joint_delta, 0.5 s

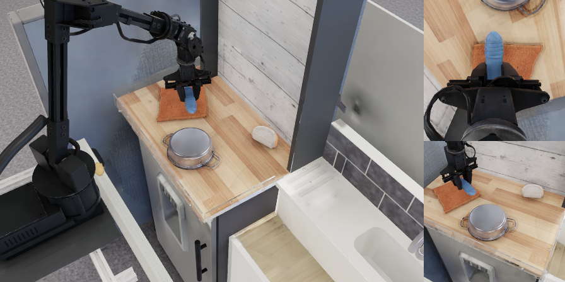R joints 20 19 19 6 51 -51, 309 110 49, 3 1 -100, -92 40 -2, 22. Camera -42 -545 700, 36 58 -73, 84 -54 -1

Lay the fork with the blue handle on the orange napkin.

R527554489504479268478
